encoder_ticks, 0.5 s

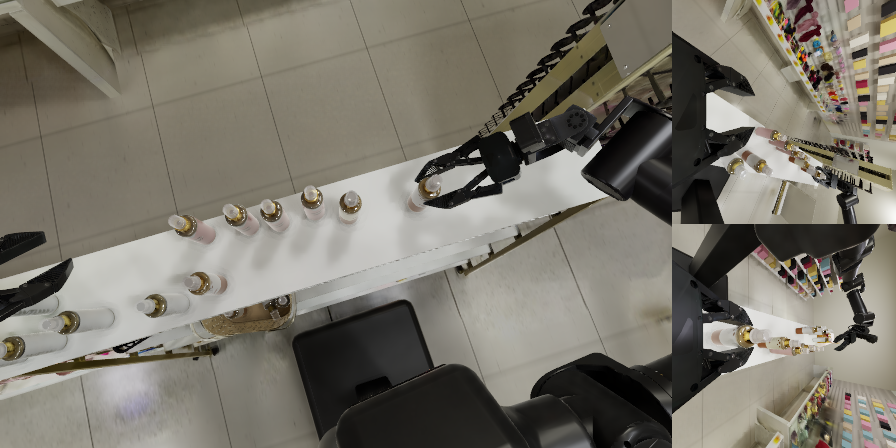R joints 69 -95 -62 -113 -61 2 62, 374 -183 115, -2 87 -50, 100 2 -1, 41. L joints 68 82 89 -98 53 31 -73, 431 435 203, 43 -66 -61, -84 -55 0, 60. Camera 242 31 794, 17 -5 -98, -29 -96 0
2830,965,1341,762,1356,2072,2749,41,2818,2979,3058,937,2648,2405,1220,60

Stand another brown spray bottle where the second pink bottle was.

2828,965,1338,763,1354,2070,2751,0,2818,2979,3058,937,2648,2405,1220,61
